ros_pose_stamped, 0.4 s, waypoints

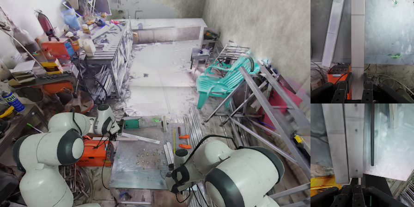R 212 -184 16, -27 -8 -96, 23 -97 2, 1. L 552 299 90, -1 0 -100, -100 0 1, 26. Camera -75 -44 1107, 70 3 -71, 2 -100 -2
right_pose: {position: {x: 0.2118, y: -0.1838, z: 0.0158}, orientation: {x: 0.983, y: 0.113, z: -0.143, w: 0.026}}
right_gripper: {position: 0.0006}
left_pose: {position: {x: 0.5521, y: 0.2994, z: 0.0905}, orientation: {x: 0.707, y: -0.707, z: -0.004, w: 0.002}}
left_gripper: {position: 0.0260}

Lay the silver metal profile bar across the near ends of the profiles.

right_pose: {position: {x: 0.2013, y: -0.1441, z: 0.0127}, orientation: {x: 0.982, y: 0.109, z: -0.155, w: 0.017}}
right_gripper: {position: 0.0009}
left_pose: {position: {x: 0.5529, y: 0.2993, z: 0.0908}, orientation: {x: 0.707, y: -0.707, z: -0.002, w: 0.001}}
left_gripper: {position: 0.0002}
